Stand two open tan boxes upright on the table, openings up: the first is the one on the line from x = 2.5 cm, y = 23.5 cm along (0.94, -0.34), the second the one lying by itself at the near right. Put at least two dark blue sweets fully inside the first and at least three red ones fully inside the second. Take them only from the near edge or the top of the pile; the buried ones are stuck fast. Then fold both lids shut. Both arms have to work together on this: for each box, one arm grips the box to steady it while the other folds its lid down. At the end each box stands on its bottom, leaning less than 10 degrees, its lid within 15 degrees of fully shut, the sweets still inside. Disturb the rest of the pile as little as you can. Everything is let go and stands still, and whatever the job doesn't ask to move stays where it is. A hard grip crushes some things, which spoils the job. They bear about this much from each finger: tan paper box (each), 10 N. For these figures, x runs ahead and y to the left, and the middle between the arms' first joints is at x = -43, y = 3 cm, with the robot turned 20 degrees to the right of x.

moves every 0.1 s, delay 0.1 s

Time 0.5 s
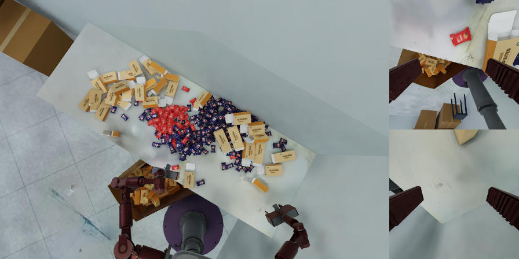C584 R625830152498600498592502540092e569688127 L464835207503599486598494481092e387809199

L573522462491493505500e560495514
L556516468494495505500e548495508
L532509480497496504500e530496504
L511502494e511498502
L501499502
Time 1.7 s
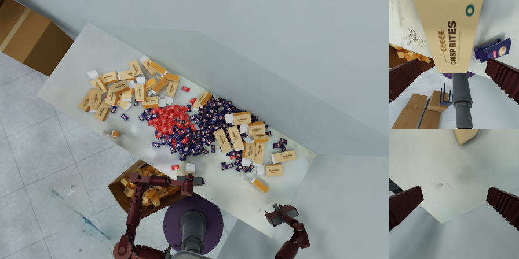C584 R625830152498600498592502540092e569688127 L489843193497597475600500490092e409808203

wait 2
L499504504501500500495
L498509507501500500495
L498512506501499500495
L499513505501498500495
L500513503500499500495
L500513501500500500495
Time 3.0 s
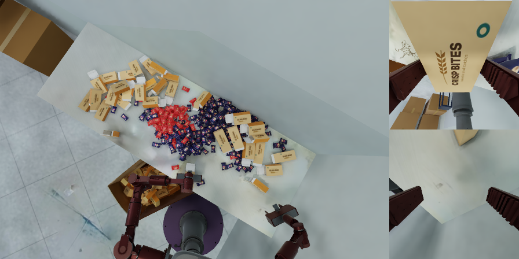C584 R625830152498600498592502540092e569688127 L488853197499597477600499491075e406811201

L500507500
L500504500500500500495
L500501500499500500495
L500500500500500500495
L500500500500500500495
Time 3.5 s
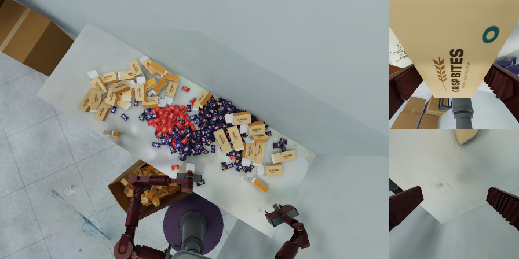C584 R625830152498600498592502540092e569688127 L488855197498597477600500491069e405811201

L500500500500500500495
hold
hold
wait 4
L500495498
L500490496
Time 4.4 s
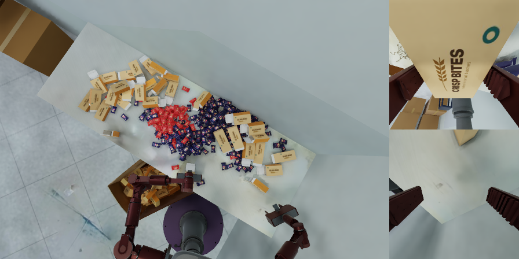C584 R625830152498600498592502540092e569688127 L488854197498597477600500492067e406811201

L500488497
L500487498
L500487499
L500487499
L500492500
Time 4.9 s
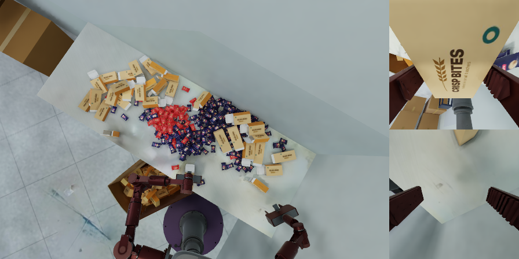C584 R625830152498600498592502540092e569688127 L487848196498597477600500492067e406809202

L500497500
hold
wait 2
R491503504499496502500e503501502
R466511514496485509500e511503507
R437515523494472517500e521505513
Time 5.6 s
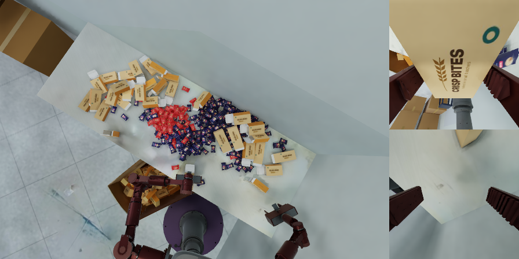C584 R615833157490599494584512554092e574689129 L487847196498597477600500492067e407809203

R416514526493463522500e528508517
R409506527494460525500e532510519
R414495526497461525500e534512518
R429487524500466522500e532512516
R449484520501474517500e527510512
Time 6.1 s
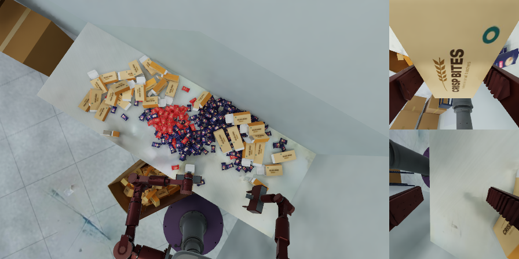C584 R573832170462588471521539590092e586693136 L487847196498597477600500492067e407809203

R471488512501485510500e517507507
R490495505500495503500e507503503
R498499501
hold
hold
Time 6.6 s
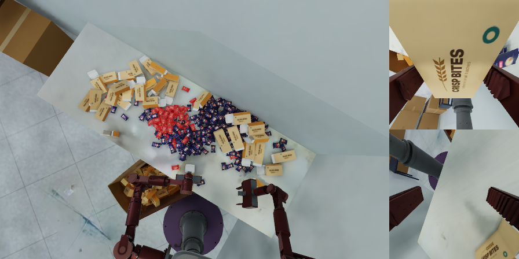C584 R568829172460586467510540591092e592696139 L487847196498597477600500492067e407809203

hold
R493504501501497502500e503504504
R474514505502491507500e508515513
R450524510504485513500e515531525
R429529514506481518500e520545532
R418528519508481522500e523557535
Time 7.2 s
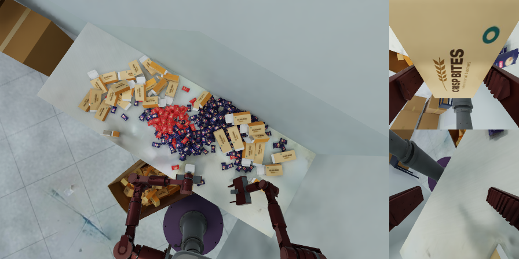C584 R543839177450578463480531593092e598711148 L487847196498597477600500492067e407809203

R416523524511485525500e524564532
R424517528511490525500e523565526
R438511530510495521500e519561520
R457507527508499516500e515549512
R477504517505500510500e510530506
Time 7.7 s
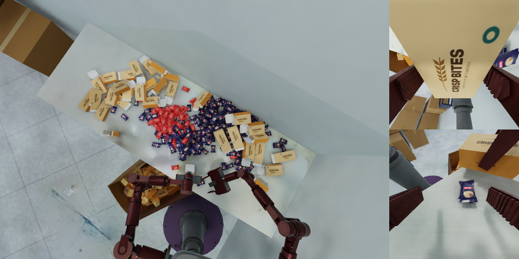C584 R512846191429562468461503592092e606736159 L487847195498597477600500492067e407809203

R492502506502500504500e504512502
R498500501
hold
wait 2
R498504500500500500495
R497508500500500500495
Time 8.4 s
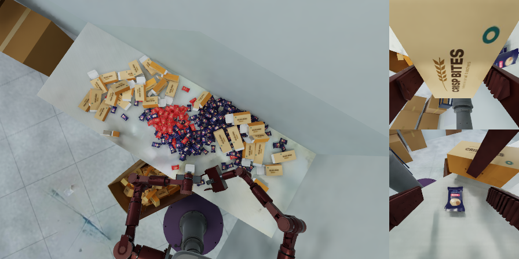C584 R510846192427561469461501592090e608742160 L487847195498597477600500492067e407809203

R497510499500500500491
R497510498500500500491
R498510499500500500491
R498510499500500500491
R499508499500500500491
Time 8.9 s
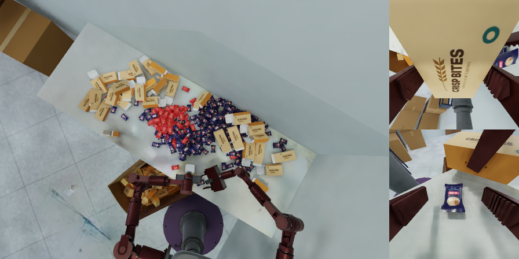C584 R509852192427561469461501592074e607745161 L487847195498597477600500492067e407809203

R499506500500500500491
R499503500500500500491
R500501500500500500491
R500500500500500500491
R500500500500500500491
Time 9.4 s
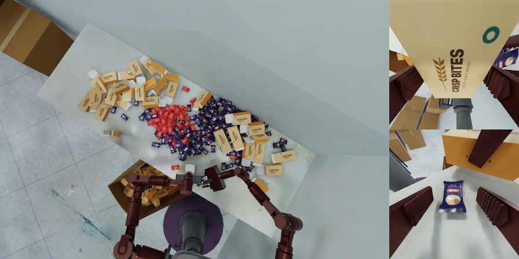C584 R508853192427561469461501592058e607746161 L487847195498597477600500492067e407809203

R500500500500500500491
R500500500500500500491
R500500500500500500491
R500500500500500500491
R500500500500500500491
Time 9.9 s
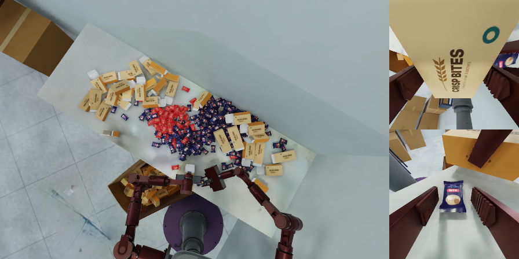C584 R509853192427561469461501592042e607746161 L487847195498597477600500492067e407809203

R500500500500500500491
R500500500500500500491
R500500500500500500491
R500500500500500500491
R500500500500500500491
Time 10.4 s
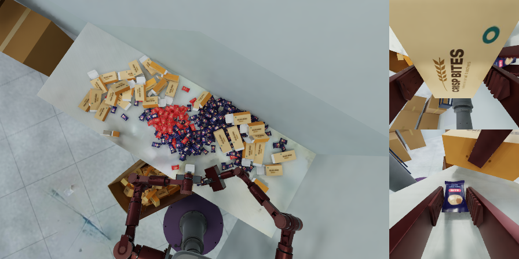C584 R509853192427561469461501592029e607746161 L487847195498597477600500492067e407809203

R500500500500500500491
R500500500500500500495
R500500500500500500495
R500494500500500500495
R500489500500500500506
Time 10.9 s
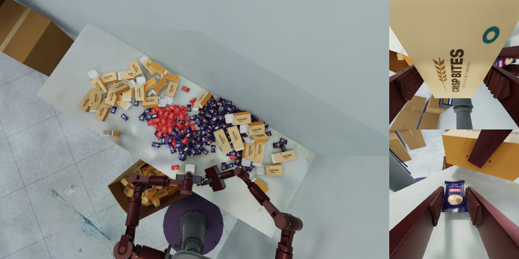C584 R509853192427561469461501592029e607745161 L487847195498597477600500492067e407809203

R500487500
R500487500
R500487500
R500486500
R500486500
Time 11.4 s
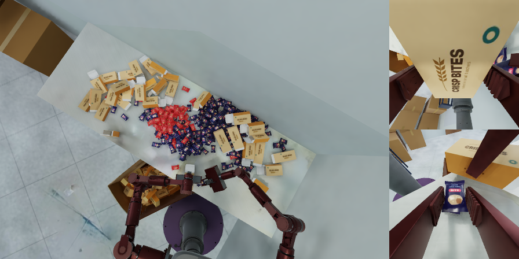C584 R509846192427562469461500592029e607741160 L487847195498597477600500492067e407809203

R500487501
R500487500
R500487500
R500492501
R500497500
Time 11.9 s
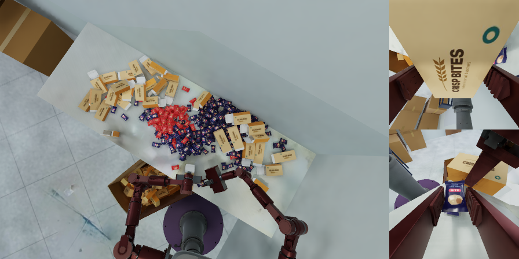C584 R509840192427562469461500592029e608736159 L487847195498597477600500492067e407809203

hold
hold
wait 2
R511493504500499496500e498489497
R537476511499499486500e496466490
R557462516500500479500e495450483
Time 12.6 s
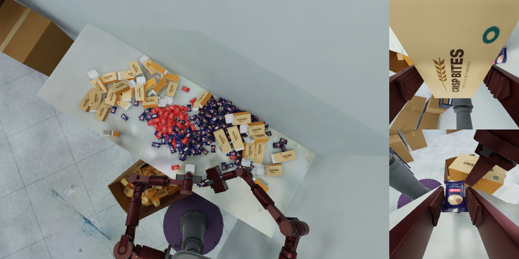C584 R515836193434567467461506592029e607731158 L487847195498597477600500492067e407809203

R550466514501500482500e495458484
R523484507501500492500e497482493
R505497502
hold
hold
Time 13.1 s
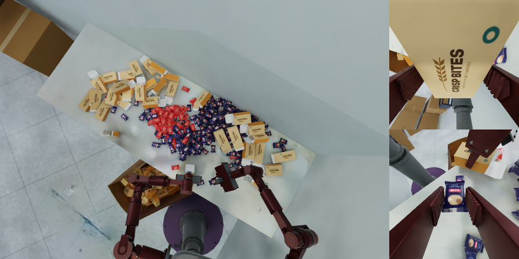C584 R528826197444577469462511592029e606718153 L487847195498597477600500492067e407809203

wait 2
R500497499500500499500e498497499
R501489495500500496500e495486494
R503479489500501491500e490472487
R505470484501503487500e485459478
R508464479502504483500e481450470
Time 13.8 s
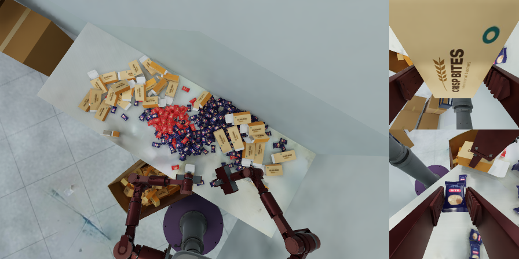C584 R530817191456585470468517593029e601705144 L487847196498597477600500492067e407809203

R512461475503505480500e477446462
R516461471504507478500e473445454
R521463469506509477500e470447446
R524466469508510477500e469452441
R527470470509511477500e469459440
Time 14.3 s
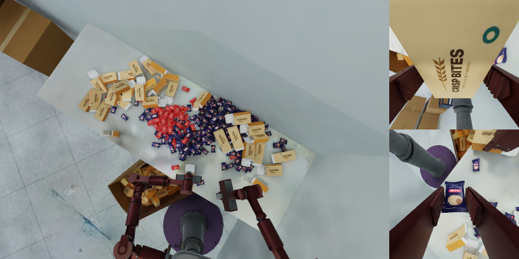C584 R540798175490598483492517598029e587680121 L487847196498597477600500492067e407809203

R528474472510511479500e470467441
R527477476510511482500e473475445
R524481480509510485500e477483453
R519487485507508489500e483489464
R512493491504504494500e490494479
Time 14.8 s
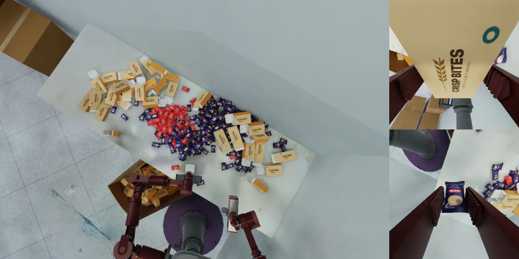C584 R551789165515599496512502599029e577669100 L487847196498597477600500492067e407809203

R504497497502501498500e496498492
hold
hold
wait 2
L510493499501504495500e501499501
L533474494505513483500e503495503
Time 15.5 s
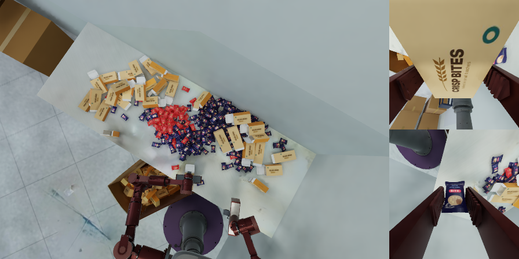C584 R553789164517599498513500599029e575668095 L489846195500597477599498489067e407808203

L557449487511524470500e506490506
L567427477516531462500e508487508
L562417469518532461500e508486508
L546424466517527467500e507488507
L526449475512517479500e505491505
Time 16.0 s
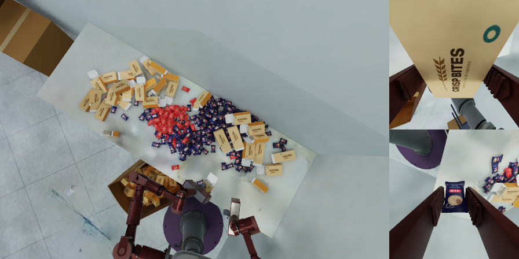C584 R553789164517599498513500599029e575668095 L519811182551585489563454438067e410803206

L509479490505507492500e502496502
L501496499
hold
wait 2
L503502500e500501499
L509505501501502497500e498505497
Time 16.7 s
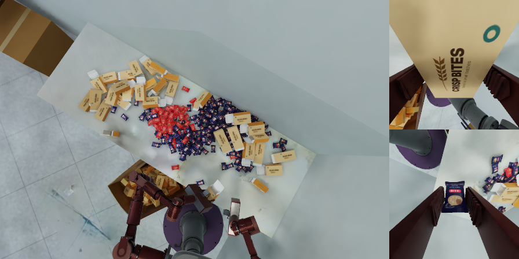C584 R553789164517599498513500599029e575668095 L521805180557581489555452432067e410803206

L516509502502504494500e495511494
L522515502502505492500e494517491
L527519503504506490500e491520488
L530523503506507488500e489523485
L531526503508508486500e488526482
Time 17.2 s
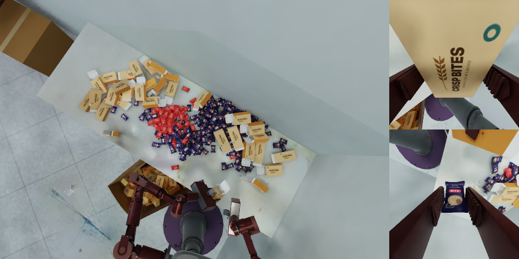C584 R553789164517599498513500599029e575668095 L535812181569571488538450422067e408810201

L531530502509508486500e486527479
L529532499511508486500e486527478
L526532495514509485500e485527476
L521532491515509485500e484526474
L517531486515509486500e484524474
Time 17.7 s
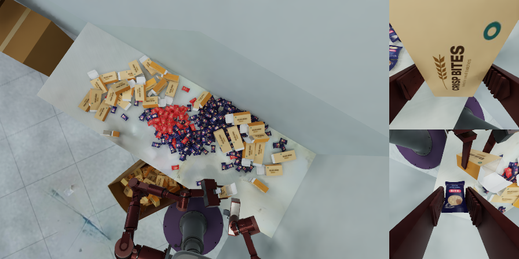C584 R553789164517599498513500599029e575668095 L550827179585551490510464407067e401823190

L513529482516508486500e485521474
L510525478515508487500e485519475
L506522476514508489500e488516477
L503518476513506490500e489513479
L501515478510505492500e490511482
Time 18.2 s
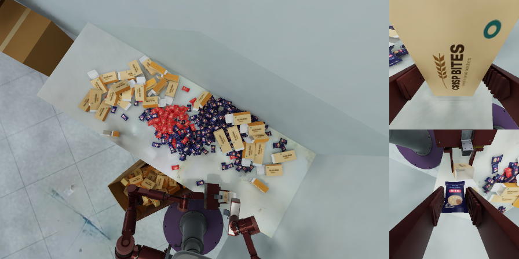C584 R553789164517599498513500599029e575668095 L555839167594531488490494401067e394833178

L500511482507504494500e493507487
L500506489504502496500e495504493
L499503496e498502497
hold
hold
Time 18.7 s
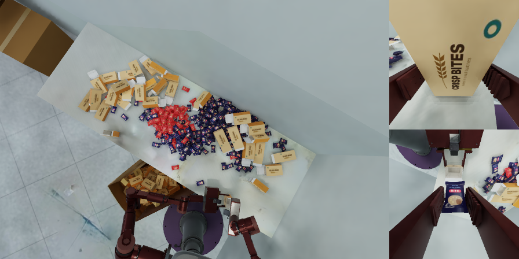C584 R553789164517599498513500599029e575668095 L555842163595528487487500401067e391835174

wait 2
L500502500
L500504500
L500504500500500501500
L499503500
L499503500
L500503500
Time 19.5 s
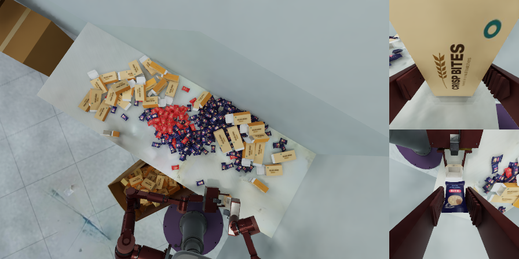C584 R553789164517599498513500599029e575668095 L554843163595528487487500401067e391835174

L500502500
L500502500499500501500
L500503500
L500502500
L500502500
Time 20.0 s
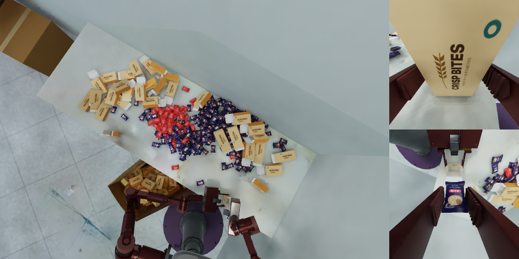C584 R553789164517599498513500599029e575668095 L554845163595529487487499401067e391835174

L499503500
L500502500
L500502500
L500502500
L500502500
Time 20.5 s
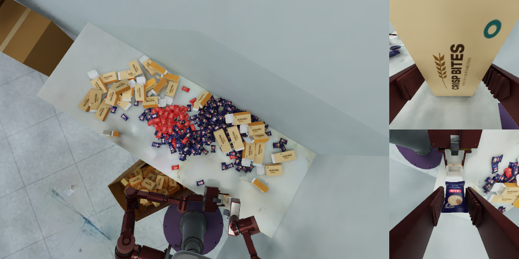C584 R553789164517599498513500599029e575668095 L554846163595529487487499401067e391835174

L499502500
hold
hold
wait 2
R498513501e493503507
R493543502e479511520
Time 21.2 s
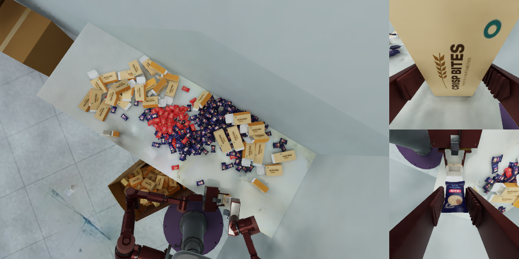C584 R552793165517599499513499599029e572669098 L554846163595529487487499401067e391835174

R491563500e470517529
R494552498e475515524
R498523498e488508511
R500505499
hold
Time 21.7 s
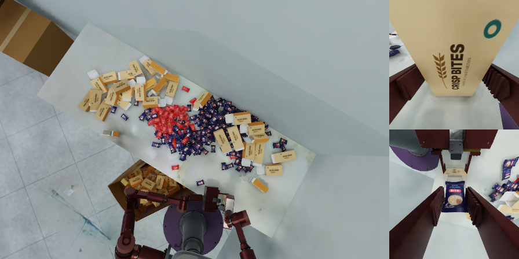C584 R550810164517598498513500599029e565673105 L554846163595529487487499401067e391835174

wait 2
R501505500
R503511500
R504513500500500501500e514502513
R504513500500501502500e518502515
R503513500
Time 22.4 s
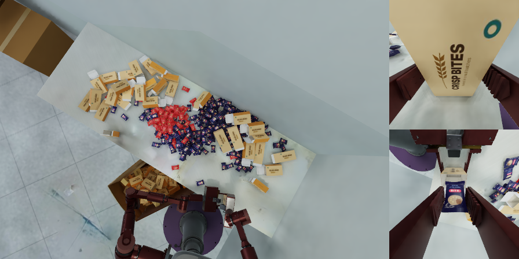C584 R551815165515599498514500599029e568675109 L554846163595529487487499401067e391835174

R503513499500500502500
R504513499e513503512
R504513499500501501500
R503514499
R502514500
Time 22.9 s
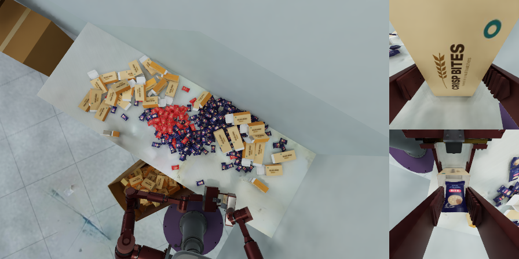C584 R553822164513599498514500599029e573677115 L554846163595529487487499401067e391835174

R501513500e508506513
R501513499e510506513
R500514499
R500514500
R500514500
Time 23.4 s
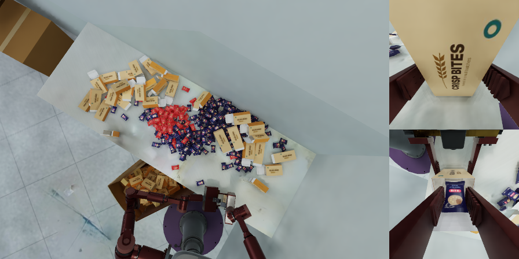C584 R553829164513599498514500599029e574680121 L554846163595529487487499401067e391835174

R500514499
R500514499e506508512
R500514500e508508513
R500514500
R500513500
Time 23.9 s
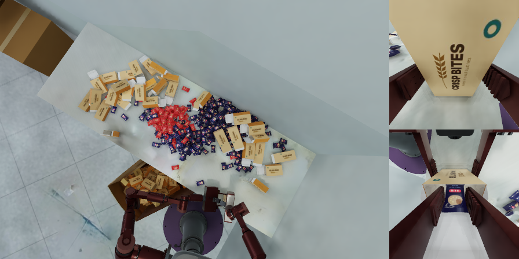C584 R553836164513599498514500599029e575684126 L554846163595529487487499401067e391835174

R500511500
R500508500
R500505500e509504507
R500504500e511504507
R500503500500499501514
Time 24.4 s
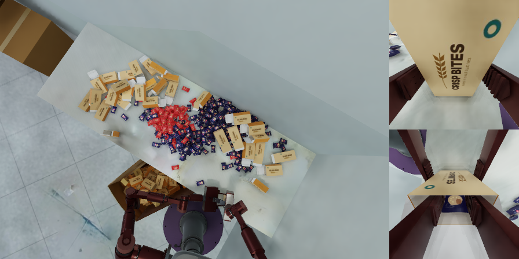C584 R554840164513599498514500599033e576686129 L554846163595529487487499401067e391835174

R500501499500500501507
R500494500
R499489500
R499487500
R500487500e511495496
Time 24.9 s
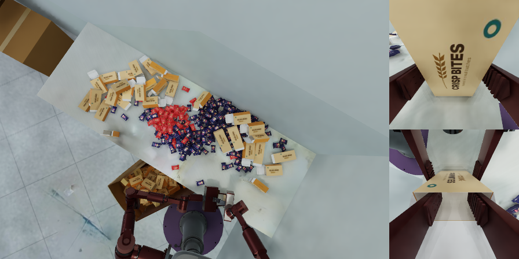C584 R553836164513599498514500599036e579685128 L554846164595529487487499401067e391835174

R500487501e513496497
R499488501
R499488500
R500487500
R500487500
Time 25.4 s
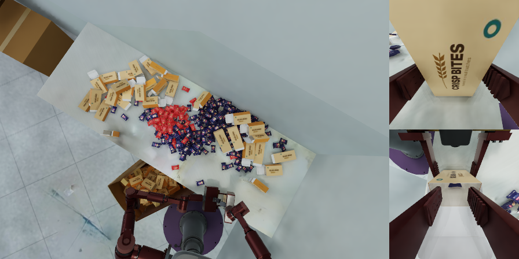C584 R553830164513599498514500599036e582682125 L554846164595529487487499401067e391835174

R499487500
R498487501500500500510
R498487501500500500510e510497496
R498487500e510497497
R498487500
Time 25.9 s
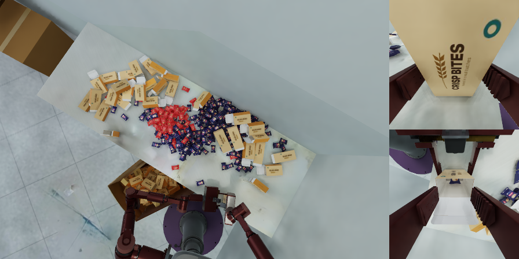C584 R552823164513599498514500599046e585680122 L554846163595529487487499401067e391835174

R498488501
R498488501
R498487500
R499487500
R499487501
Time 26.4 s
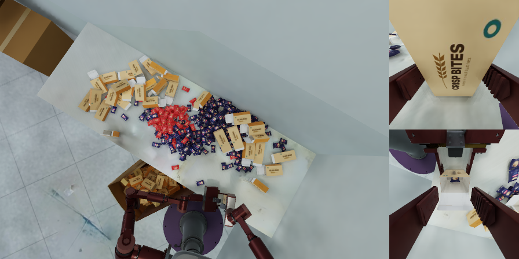C584 R551816164513599498514500599046e587677119 L554846163595529487487499401067e391835174

R498487501
R499493500
hold
hold
hold
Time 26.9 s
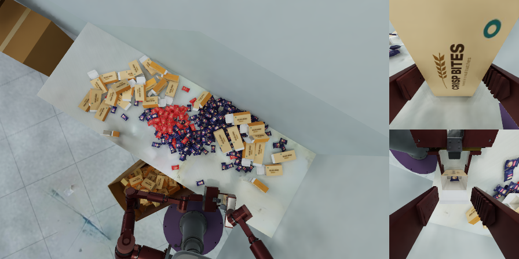C584 R551814164513599498514500599046e589678120 L554846163595529487487499401067e391835174

R492502503500499503500e502502504
R472508514500499511500e508510516
R448515529500499520500e516522532
R430517544501501528500e524534545
R422516560503504534500e529547552
R428515576506509535500e532558554
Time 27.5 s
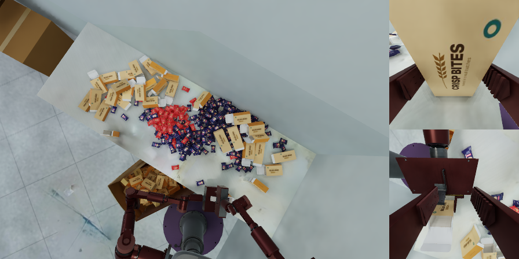C584 R518821188466594503515502599046e598695136 L554846163595529487487499401067e391835174

R445517588507515532500e532568551
R469524595508519527500e530575545
R494535595507523521500e527577537
R515545585505524515500e523574527
R528549568503522509500e518565518
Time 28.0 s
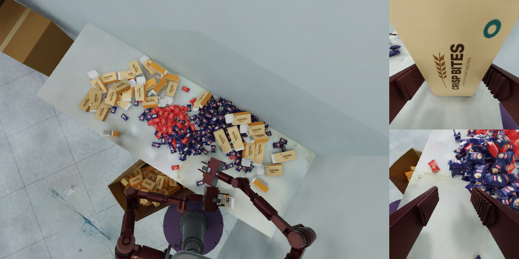C584 R509834232439573532546499589046e611724155 L554846163595529487487499401067e391835174

R530545546501518504500e513550511
R521529525501510502500e507530505
R508513508500503501500e503512502
R502503501
hold
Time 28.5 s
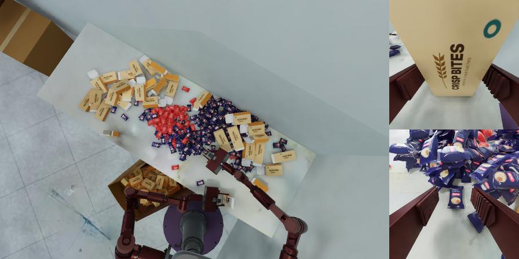C584 R518847245443570543560500580046e615742159 L554846163595529487487499401067e391835174

hold
hold
R499505501500501500500
R498509502500502500500
R498511502500502500500
R498511502500502500500
